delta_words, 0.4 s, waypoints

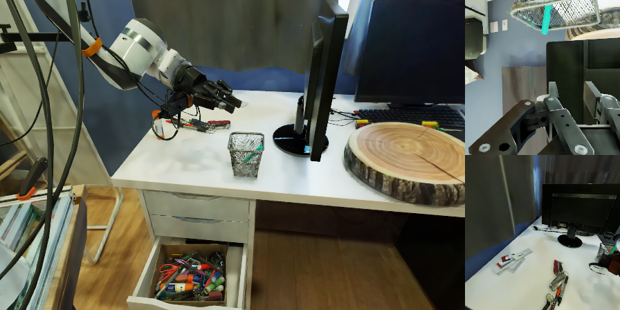R 2 289 655, 83 31 -46, 49 0 87, 34. Camera 492, 0 56 83, 100 1 0

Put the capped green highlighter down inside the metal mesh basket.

R left 1 up 2 near 3 tipaway 0 close 1
